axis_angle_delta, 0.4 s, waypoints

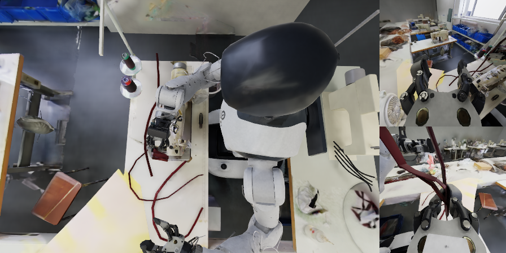R 387 161 493, 22 98 -3, 98 -22 0, 3. L 375 398 553, 90 -43 -5, -43 -90 0, 68. Camera 250 168 1202, 0 -18 -98, -100 -2 0

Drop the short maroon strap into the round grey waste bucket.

right position: -3.7 -12.1 1.0; rotation: -0.05 -0.24 -0.97 0.7; gripper: 0.0
left position: -0.7 2.6 -0.4; rotation: 0.51 0.82 0.24 1.9; gripper: 7.0
